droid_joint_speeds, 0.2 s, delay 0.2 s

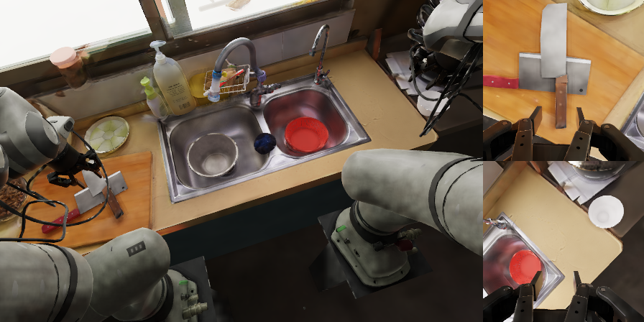R joints -25 -36 -26 -161 -5 142 3, 288 -575 252, 31 -5 -95, -72 -67 -20, 47. L joints 15 -10 5 -154 3 142 -4, 374 439 145, -2 0 -100, 35 -94 -1, 52. Camera -127 33 831, 51 -7 -86, -29 -95 -9

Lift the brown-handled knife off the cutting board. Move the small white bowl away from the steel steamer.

[0.07, 0.39, -0.33, 0.18, 0.28, 0.15, -0.06, 0.46, 0.00, 0.32, 0.00, -0.04, -0.04, 0.37, 0.04, 0.40]
